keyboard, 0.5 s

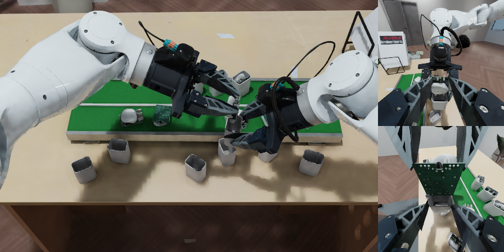R 77 727 491, -70 69 17, 24 0 97, 42. L 61 639 494, 91 36 -21, -21 -2 -98, 34. Camera 869, -2 82 57, 100 2 0

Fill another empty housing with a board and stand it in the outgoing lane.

R> x42 L> f9 w1 x34
